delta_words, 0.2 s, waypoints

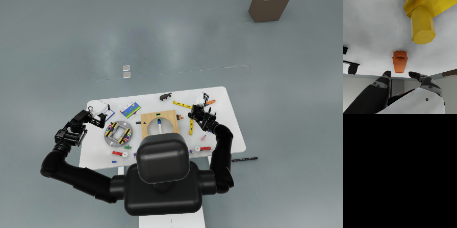R 250 1126 728, 66 69 29, -42 2 91, 31, tips -3 139 200, -3 174 212, -19 118 166, -41 123 160, -62 131 156. L -428 995 572, 19 96 22, 35 -28 89, 30, tips 13 118 202, 14 168 216, 27 115 170, 49 119 164, 70 124 158. Camera 1151, -1 87 49, 100 1 0

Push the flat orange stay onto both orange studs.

R left 1 down 3 tipaway 0 close 1t500499500i500500500 L left 30 up 7 away 3 tipaway 1 ccw 5 tipright 2 close 1t500501500
